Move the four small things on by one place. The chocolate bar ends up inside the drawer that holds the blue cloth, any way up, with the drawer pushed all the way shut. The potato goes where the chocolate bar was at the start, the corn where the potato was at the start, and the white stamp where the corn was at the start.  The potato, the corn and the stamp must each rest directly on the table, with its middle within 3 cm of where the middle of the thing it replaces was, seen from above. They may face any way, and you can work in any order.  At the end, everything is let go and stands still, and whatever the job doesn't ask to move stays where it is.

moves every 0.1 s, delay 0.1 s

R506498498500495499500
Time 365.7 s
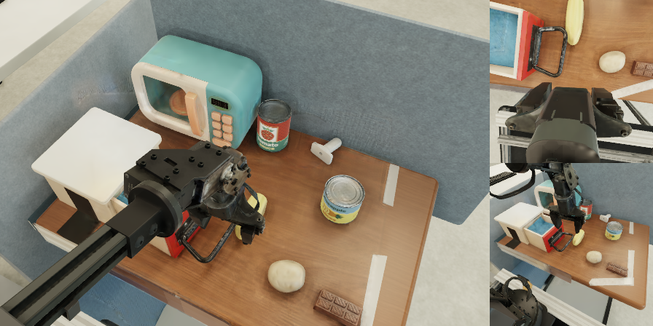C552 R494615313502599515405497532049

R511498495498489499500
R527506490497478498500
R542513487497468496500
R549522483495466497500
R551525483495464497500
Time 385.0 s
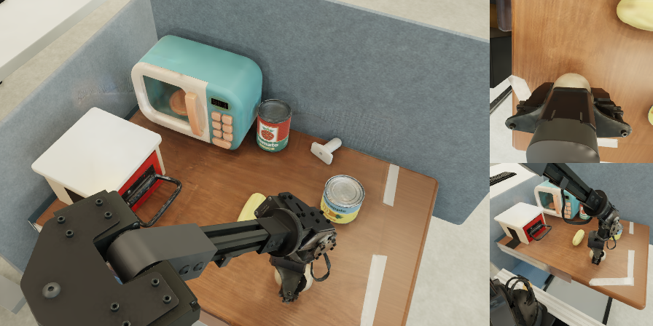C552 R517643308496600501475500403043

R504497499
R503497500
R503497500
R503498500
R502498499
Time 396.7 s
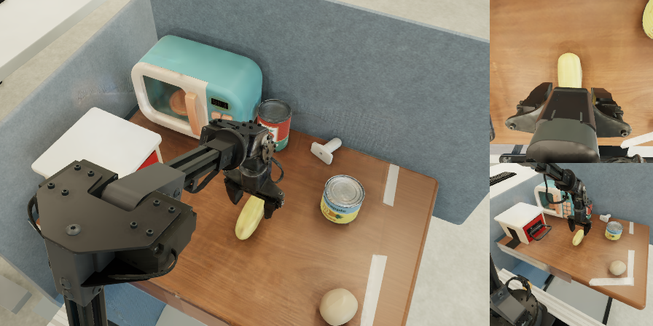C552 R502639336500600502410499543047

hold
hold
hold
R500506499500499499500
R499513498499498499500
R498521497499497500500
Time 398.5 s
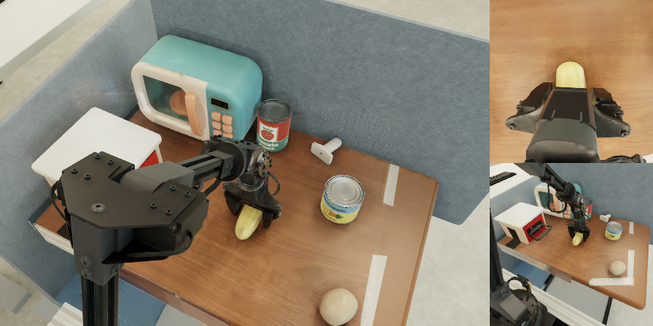C552 R502648337502600503409501541047

hold
R500501499499500501460
R500500499500500500460
R500500500500500500466
R500500500500500500467
R500500499500500500467
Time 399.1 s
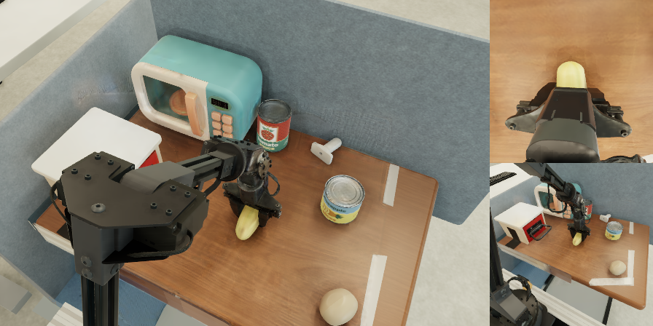C552 R502648337502600502408501540033

hold
R502489500
R505477500
R508480492501501500490
R510487484502503499490
R509492488501503499490
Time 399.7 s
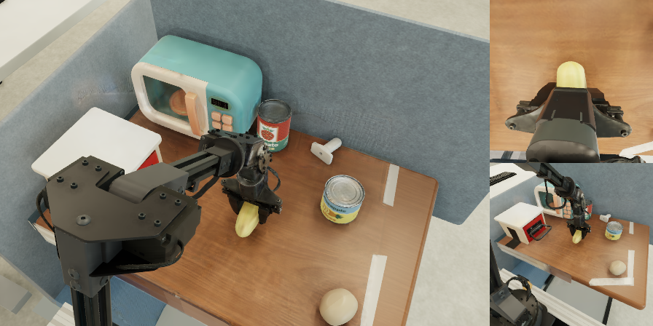C552 R502643335502600501408501538033

R506496495
R504498499
R503498499
R503498499
R503498499
R503499499
R502499500
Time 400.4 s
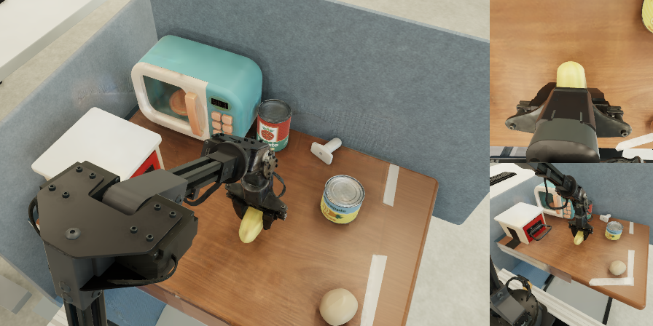C552 R504642332502600501408501540033

hold
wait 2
R505499492500502500490
R509498484500503500490
R519499465501506500490
R526502450501507500490
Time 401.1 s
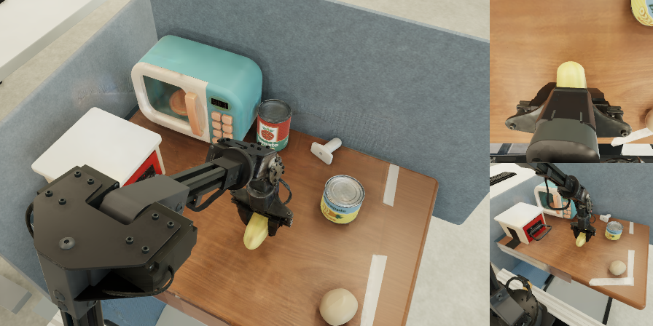C552 R507642327502600501409501542033

R524509453500509501490
R518516465501508500490
R508516482500504500490
R502514493499503501490
R499509499
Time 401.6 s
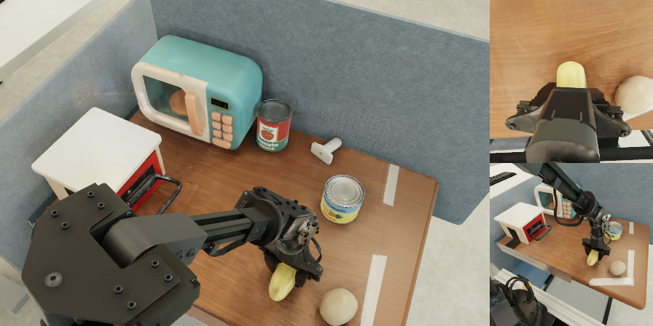C552 R515646311503600502413502549033

R499505499
R499503499
R499503499
R499502499
R499502500
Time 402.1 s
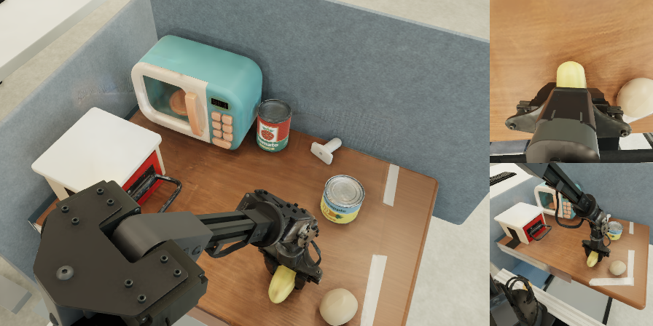C552 R515648311503600502413501549033

hold
hold
hold
hold
R500500500501500500516
R500500500500500500516
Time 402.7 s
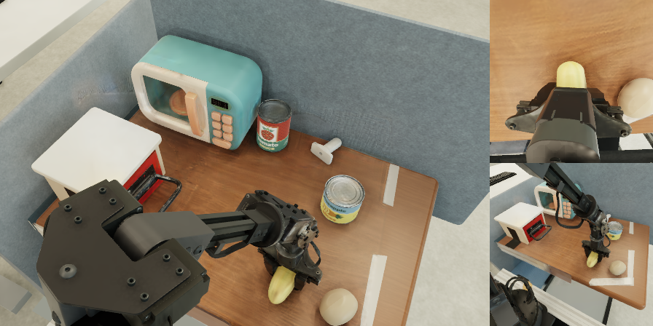C552 R515648311502600502413501550033

R501487501500500500514
R502476502
R506467515502501498500
R510462529505503496500
R515471547508505494500
